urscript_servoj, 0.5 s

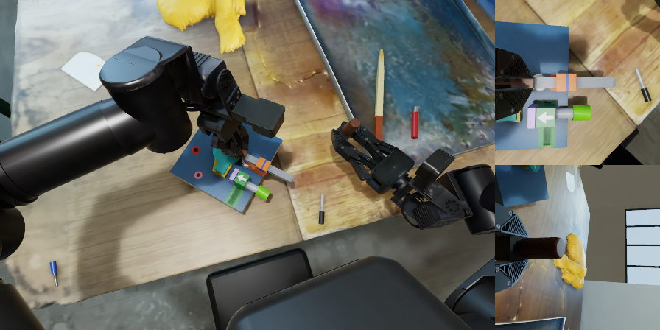R joints 49 -122 22 -130 -40 -62 -58, 376 -234 147, 90 40 -18, 40 -91 2, 26. L joints -98 31 -93 -107 20 31 -78, 397 -2 129, -16 -19 -97, -73 68 -1, 12. Camera 170 38 709, 31 -8 -95, -25 -97 0
servoj([0.8616, -2.1320, 0.3857, -2.2703, -0.6998, -1.0791, -1.0178]) # right
rq_move(191) # right
servoj([-1.7089, 0.5410, -1.6241, -1.8712, 0.3467, 0.5420, -1.3550]) # left
rq_move(226) # left

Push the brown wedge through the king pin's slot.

rq_move(255) # right
servoj([-1.7093, 0.5482, -1.6261, -1.8587, 0.3435, 0.5246, -1.3616]) # left
rq_move(255) # left
